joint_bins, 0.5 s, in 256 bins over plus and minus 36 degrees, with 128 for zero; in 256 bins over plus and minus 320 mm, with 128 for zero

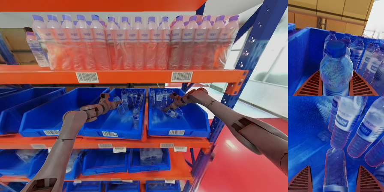R joints 2 -42 -39 -81 24 -54 32, 794 -217 92, 64 32 -70, 60 -77 21, 104. L joints 39 24 -9 -119 -47 58 12, 735 270 195, 94 -16 -31, -11 -98 18, 61. Base. Camera 52 24 565, 91 0 -41, 0 -100 0

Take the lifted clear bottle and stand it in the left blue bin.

131 133 123 144 125 138 131 200 111 138 142 144 135 134 125 43 128 128 128
